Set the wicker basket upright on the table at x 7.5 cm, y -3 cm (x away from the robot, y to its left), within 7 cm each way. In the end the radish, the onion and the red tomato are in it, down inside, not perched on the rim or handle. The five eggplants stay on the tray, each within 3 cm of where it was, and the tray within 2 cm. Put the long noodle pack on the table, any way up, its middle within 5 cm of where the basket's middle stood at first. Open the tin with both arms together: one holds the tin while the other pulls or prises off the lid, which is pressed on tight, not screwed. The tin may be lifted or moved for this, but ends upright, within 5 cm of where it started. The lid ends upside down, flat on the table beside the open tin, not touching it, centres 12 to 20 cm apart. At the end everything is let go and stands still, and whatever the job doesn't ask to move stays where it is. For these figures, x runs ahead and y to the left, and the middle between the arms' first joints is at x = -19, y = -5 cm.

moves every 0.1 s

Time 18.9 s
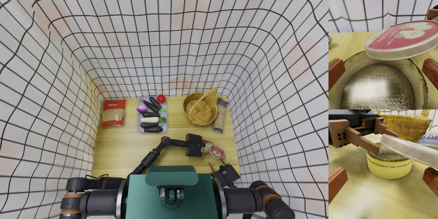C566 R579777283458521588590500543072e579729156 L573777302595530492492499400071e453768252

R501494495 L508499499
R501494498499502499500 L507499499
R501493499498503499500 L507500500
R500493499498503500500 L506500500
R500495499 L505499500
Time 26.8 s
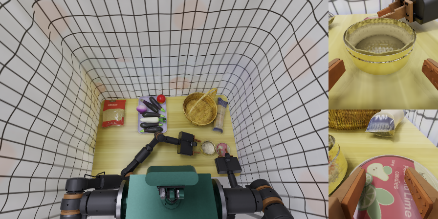C566 R597785302496533594600500504036e557740173 L559782304591540488487500401071e443772259

hold
hold
R499502496
R498502494499500500500
R497502490
R497502487
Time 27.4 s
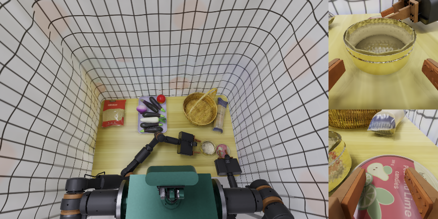C566 R596785299496533594600500504036e558737171 L559782304591540488487500401071e443772259

R496503486499499500500
R496503486
R497502486499499500500
R496502486
R496502486499498500500
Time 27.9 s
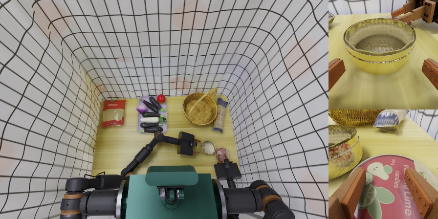C566 R594785292494533594600500506036e560730165 L559782304591540488487500401071e443772259

R496502486
R497502486
R497502487500499500500
R496502486
R497503486
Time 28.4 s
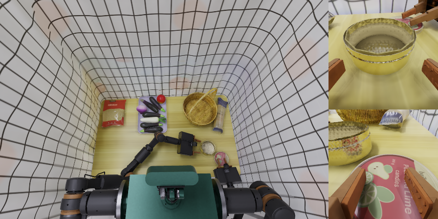C566 R592785285492533594600500509036e561723161 L559782304591540488487500401071e443772259

R497503486499499500500
R497502486
R497503486499499500500
R497502486
R497502486499499500500
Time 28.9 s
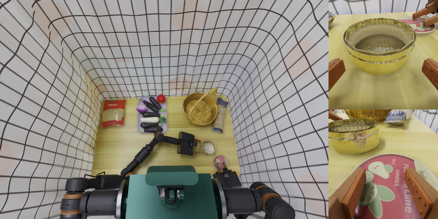C566 R590785278489533594599500511036e561717158 L559782304591540488487500401071e443772259

R497502486
R497502486499499500500
R497503486
R497502486500499500500
R496502486
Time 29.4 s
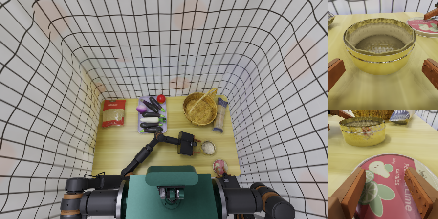C566 R588785272487533594599500513036e560711157 L559782304591540488487500401071e443772259

R497502486499499500500
R497502486
R497502486
R497502486499499500500
R499497491
